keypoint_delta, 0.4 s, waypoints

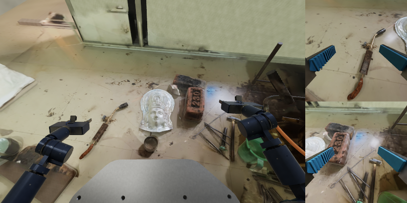R 433 676 493, 3 65 76, 100 1 -5, 92. L -422 745 416, -1 68 74, 100 2 0, 91. Base. Camera 945, -1 80 59, 100 1 0

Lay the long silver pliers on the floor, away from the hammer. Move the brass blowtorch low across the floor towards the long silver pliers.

R500528500504500500496500500 L500528500 B500500500
